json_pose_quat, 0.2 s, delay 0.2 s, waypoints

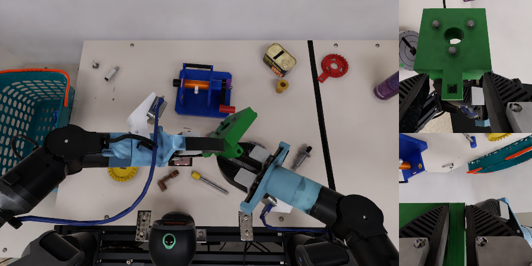R 207 -77 193, 49 79 -37, -78 59 22, 18. L 211 -41 235, 11 -90 -42, -8 -43 90, 61. Camera 109 -27 685, 29 1 -96, 1 -100 -1
{"right": {"position": [0.207, -0.077, 0.193], "rotation": [0.456, -0.311, 0.766, 0.329], "gripper": 0.018}, "left": {"position": [0.211, -0.041, 0.235], "rotation": [0.535, 0.842, -0.003, 0.066], "gripper": 0.061}}

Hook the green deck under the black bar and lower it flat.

{"right": {"position": [0.206, -0.077, 0.194], "rotation": [0.456, -0.311, 0.765, 0.330], "gripper": 0.000}, "left": {"position": [0.211, -0.039, 0.233], "rotation": [0.533, 0.843, 0.000, 0.070], "gripper": 0.060}}
